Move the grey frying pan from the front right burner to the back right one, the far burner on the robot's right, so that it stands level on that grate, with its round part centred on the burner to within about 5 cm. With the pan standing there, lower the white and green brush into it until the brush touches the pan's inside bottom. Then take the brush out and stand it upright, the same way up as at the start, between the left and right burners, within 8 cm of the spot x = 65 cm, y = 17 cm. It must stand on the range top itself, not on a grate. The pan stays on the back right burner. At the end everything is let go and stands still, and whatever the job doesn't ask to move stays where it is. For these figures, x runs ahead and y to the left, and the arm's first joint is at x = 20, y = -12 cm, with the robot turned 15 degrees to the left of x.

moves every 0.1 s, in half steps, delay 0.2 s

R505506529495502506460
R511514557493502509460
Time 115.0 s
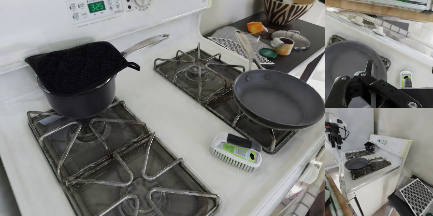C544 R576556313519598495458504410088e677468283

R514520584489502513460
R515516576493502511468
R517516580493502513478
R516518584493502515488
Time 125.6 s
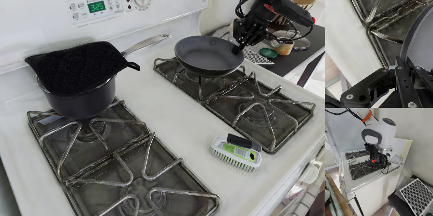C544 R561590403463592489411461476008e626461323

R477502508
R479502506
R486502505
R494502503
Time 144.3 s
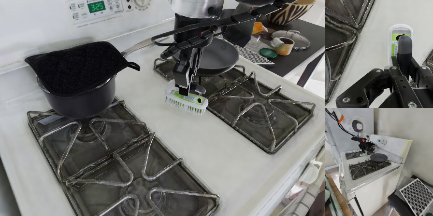C544 R516583345500600497460497408021e616461312

R499528490506504499490
R501518492506502499490
R503510494506502499490
R504504496506502501490
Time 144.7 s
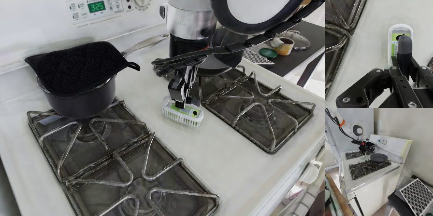C544 R514591343500600497460497409021e611463313

R504502498506502501490
R506502499506502501490
R508504499506502499490
R510506499506502499490
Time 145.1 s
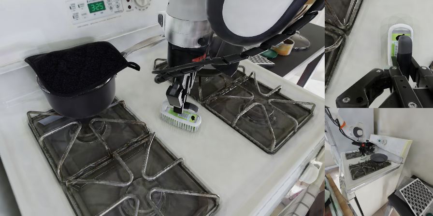C544 R514594343500600497460497409021e609464314

R510506499506502499490
R510506499506502499490
R510506497506502499490
R510506497506502499490
R512506497506502499490
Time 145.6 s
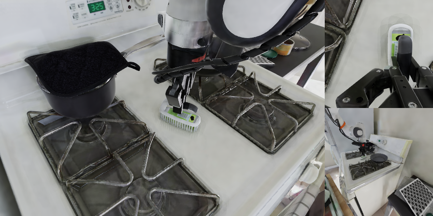C544 R513594343499600497459497409021e609464314

R512506499
R512506499
R512506499
R512506499
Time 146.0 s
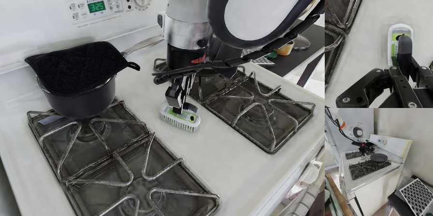C544 R513594343499600499459498409021e609464313

R512506499
R512506499
R512506499
R512506499
R512504499504502498523
R512504499504502498523
R512504499502502498523
R510498499502500498515
R508448497502500500506
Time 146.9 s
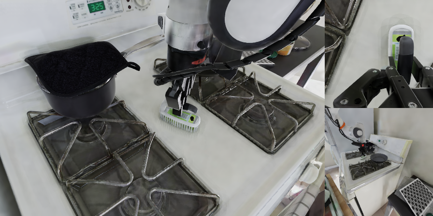C544 R514595343500600499459499409033e609464313

R509402493
R513364487
R520338484
R519374488
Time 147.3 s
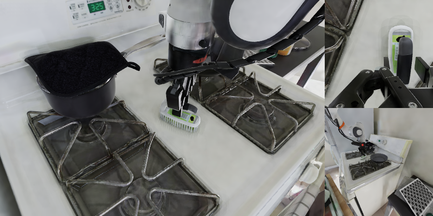C544 R514592342499600500459499409044e611463313

R519418490
R517462494
R514486495
R513492495
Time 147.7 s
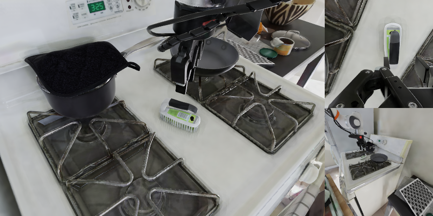C544 R515575341498600500459500409044e620460309

R511492495
R508490497
R504488498
R500488498
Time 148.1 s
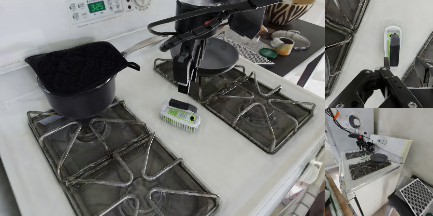C544 R516575341499600500459500409044e621460309

R498490500
R498494500
hold
hold
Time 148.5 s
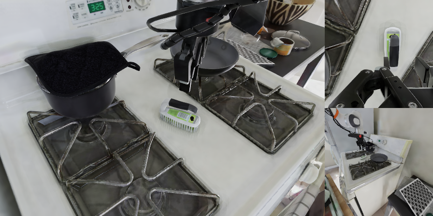C544 R516574341500600500459500409044e622459309

hold
hold
hold
hold
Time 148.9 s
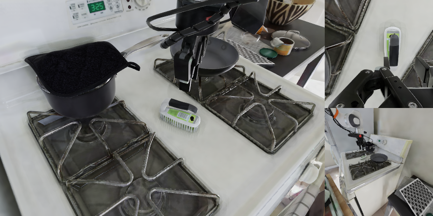C544 R516573341500600500459500409044e622459309

hold
hold
hold
hold
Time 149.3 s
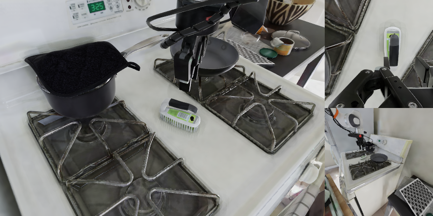C544 R516573341500600500459500409044e622459309

hold
hold
hold
hold
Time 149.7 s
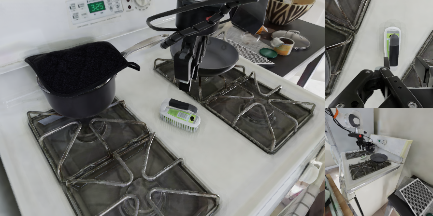C544 R516573341500600500459500409044e622459309

done
